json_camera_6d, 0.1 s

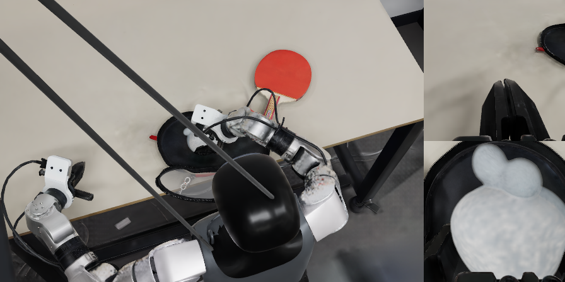R -26 -2 1309, -62 22 75, 25 -85 46, 68. L -293 55 1191, 29 -56 78, 95 26 -16, 0. Camera 1187, 0 -46 -89
{"right": {"position": [-0.026, -0.002, 1.309], "rotation": [-0.743, -0.477, -0.470, 0.254, -0.850, 0.461], "gripper": 0.068}, "left": {"position": [-0.293, 0.055, 1.191], "rotation": [0.115, -0.787, -0.606, 0.952, 0.262, -0.161], "gripper": 0.000}}

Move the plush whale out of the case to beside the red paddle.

{"right": {"position": [-0.027, -0.004, 1.310], "rotation": [-0.747, -0.468, -0.471, 0.247, -0.854, 0.457], "gripper": 0.045}, "left": {"position": [-0.293, 0.055, 1.191], "rotation": [0.115, -0.786, -0.607, 0.951, 0.263, -0.161], "gripper": 0.000}}
